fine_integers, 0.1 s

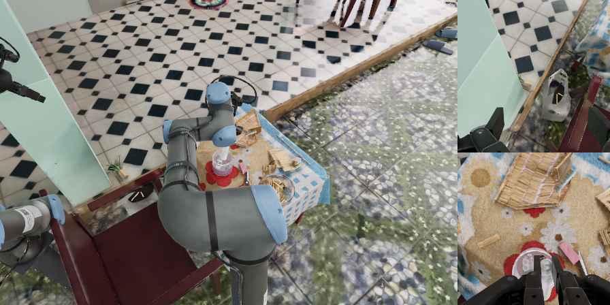R 670 -163 201, 31 3 -95, 7 -100 0, 14. L 378 437 417, 48 -2 -87, -2 -100 1, 88. Camera -53 -496 1087, 57 26 -78, 42 -91 0
67026,-16305,20109,-30866,-1038,-4861,1425,37780,43722,41651,30232,-263,7812,8760

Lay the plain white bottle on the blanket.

66796,-16788,19549,-30963,-429,-3613,35,37780,43722,41654,30232,-263,7813,8760
